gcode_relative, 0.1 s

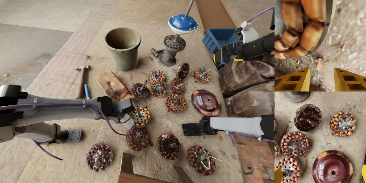R 277 -445 315, 46 -1 -89, 1 -100 1, 93. L 101 50 31, 10 -21 -97, -71 67 -22, 26. Camera -33 -5 617, 45 -5 -89, -5 -100 3

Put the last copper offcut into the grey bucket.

T2 G91 G1 X-0.4 Y0.1 Z-1.5 A0.0 B0.0 C0.0 S26.4
